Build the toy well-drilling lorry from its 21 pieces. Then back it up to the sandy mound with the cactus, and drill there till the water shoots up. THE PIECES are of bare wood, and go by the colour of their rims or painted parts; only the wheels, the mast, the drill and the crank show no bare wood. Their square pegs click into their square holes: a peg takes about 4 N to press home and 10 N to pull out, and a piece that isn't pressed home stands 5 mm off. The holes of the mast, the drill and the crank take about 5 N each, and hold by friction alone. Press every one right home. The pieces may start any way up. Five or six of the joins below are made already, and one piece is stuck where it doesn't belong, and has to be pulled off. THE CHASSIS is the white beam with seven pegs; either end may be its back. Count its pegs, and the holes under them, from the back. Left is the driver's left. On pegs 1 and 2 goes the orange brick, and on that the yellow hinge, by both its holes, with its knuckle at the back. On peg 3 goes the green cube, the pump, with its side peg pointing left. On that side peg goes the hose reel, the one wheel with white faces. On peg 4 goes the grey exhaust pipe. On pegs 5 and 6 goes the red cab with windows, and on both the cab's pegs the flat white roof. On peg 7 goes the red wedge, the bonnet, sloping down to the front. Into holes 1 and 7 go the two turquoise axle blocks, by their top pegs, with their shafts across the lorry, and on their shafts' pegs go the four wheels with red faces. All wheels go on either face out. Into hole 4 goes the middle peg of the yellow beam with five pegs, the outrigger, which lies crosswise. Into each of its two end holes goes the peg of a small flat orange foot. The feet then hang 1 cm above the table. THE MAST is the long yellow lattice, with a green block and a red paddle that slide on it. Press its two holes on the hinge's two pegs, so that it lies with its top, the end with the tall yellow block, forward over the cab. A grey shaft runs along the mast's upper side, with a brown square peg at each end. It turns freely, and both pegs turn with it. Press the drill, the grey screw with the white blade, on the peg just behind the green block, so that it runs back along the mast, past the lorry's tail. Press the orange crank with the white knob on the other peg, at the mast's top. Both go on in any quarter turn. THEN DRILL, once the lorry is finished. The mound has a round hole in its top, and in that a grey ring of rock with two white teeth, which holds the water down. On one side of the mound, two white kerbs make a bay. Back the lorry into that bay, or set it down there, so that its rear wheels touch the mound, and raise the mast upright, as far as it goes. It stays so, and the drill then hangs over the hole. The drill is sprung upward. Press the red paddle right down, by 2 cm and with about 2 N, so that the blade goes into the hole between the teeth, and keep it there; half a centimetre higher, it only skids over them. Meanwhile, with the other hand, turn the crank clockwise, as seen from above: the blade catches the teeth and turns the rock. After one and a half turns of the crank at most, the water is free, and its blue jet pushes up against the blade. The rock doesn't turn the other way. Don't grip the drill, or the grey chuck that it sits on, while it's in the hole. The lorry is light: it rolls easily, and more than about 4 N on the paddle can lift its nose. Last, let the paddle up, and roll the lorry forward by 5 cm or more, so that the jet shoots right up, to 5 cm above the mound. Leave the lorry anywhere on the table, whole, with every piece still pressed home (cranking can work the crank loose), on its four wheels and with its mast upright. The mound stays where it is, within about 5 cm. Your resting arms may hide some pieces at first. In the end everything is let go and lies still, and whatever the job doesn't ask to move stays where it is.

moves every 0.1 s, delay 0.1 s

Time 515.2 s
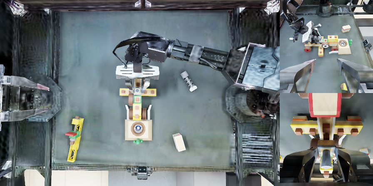C588 R492653258497581441400499504030 L435599250580560497504500600043

R499504499 L506508500501500504500
R499502499 L506509499501501504500
L506508499501501503500
L506509499501501504500
L506508499501501503500
R500502499 L506508499500501503500
R500502499 L506508499501501503500
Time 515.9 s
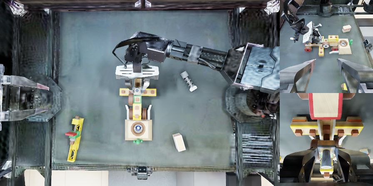C588 R492654258498580441400499503030 L435599250580560497504500600043

L506509500501500504500
L506508500501500504500
L506509499501500504500
L506508499500500503500
L506508499501501503500
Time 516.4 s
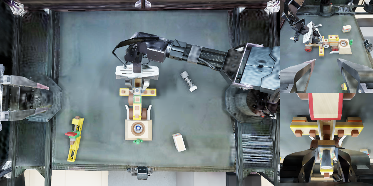C588 R492654258498580441400500503030 L435599250580560498503500600043

L506509499501501504500
L505509500501501504500
L506508500501500503500
L506509501500500504500
L506508501501500503500
